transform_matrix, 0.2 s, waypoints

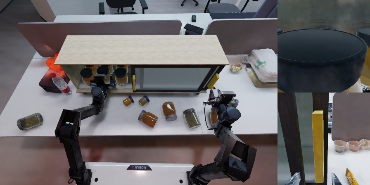R 437 -447 212, 100 1 1, 1 -100 0, 37. L 578 238 174, 100 1 3, 1 -100 0, 86. Camera 6 -15 891, 52 2 -85, 2 -100 -1
right matrix: -0.006 0.008 1.000 0.437 0.003 -1.000 0.008 -0.447 1.000 0.003 0.006 0.212; gripper: 0.037
left matrix: -0.028 0.011 1.000 0.578 0.002 -1.000 0.011 0.238 1.000 0.002 0.028 0.174; gripper: 0.086

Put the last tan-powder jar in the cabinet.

right matrix: -0.005 0.008 1.000 0.437 0.002 -1.000 0.008 -0.447 1.000 0.002 0.005 0.212; gripper: 0.036
left matrix: -0.036 0.009 0.999 0.578 0.005 -1.000 0.009 0.238 0.999 0.005 0.036 0.175; gripper: 0.065
